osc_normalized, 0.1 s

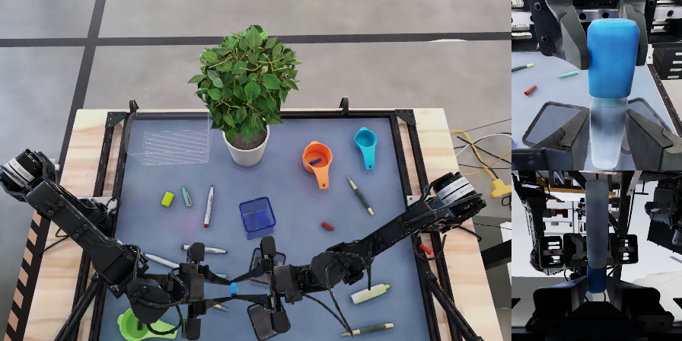R -203 62 257, -14 99 5, -99 -13 -4, 25. L -203 80 215, 0 -93 -37, -100 1 -3, 24. Camera -295 29 1035, 41 -1 -91, -1 -100 1

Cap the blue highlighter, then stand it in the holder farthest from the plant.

[0.004, -0.003, 0.015, 0.010, 0.007, 0.007, 1.00, 0.001, 0.002, -0.003, 0.000, 0.000, 0.000, 1.00]
